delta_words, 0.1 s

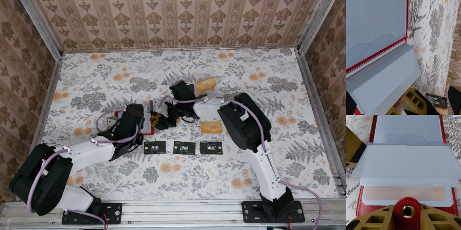R -106 925 510, -83 56 -7, -7 1 100, 20. L -164 877 486, 7 65 75, 9 -76 65, 94. Camera 947, -3 86 50, 100 3 0

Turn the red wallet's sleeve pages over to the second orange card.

R left 2 down 1 near 3 tipnear 1 ccw 1 tipleft 7 close 10 L right 10 away 4 cw 1 open 1
